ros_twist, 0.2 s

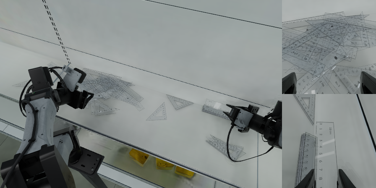R 368 -177 66, 44 81 -39, 71 -5 71, 27. L 213 373 105, 75 -11 -65, -14 -99 1, 75. Camera -122 -1 725, 54 21 -82, 37 -93 0

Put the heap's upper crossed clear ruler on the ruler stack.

right_twist: {linear: {x: 0.000, y: 0.000, z: -0.031}, angular: {x: 0.00, y: 0.00, z: 0.00}}
right_gripper: {position: 0.024}
left_twist: {linear: {x: 0.000, y: 0.000, z: 0.000}, angular: {x: 0.00, y: 0.00, z: 0.00}}
left_gripper: {position: 0.076}
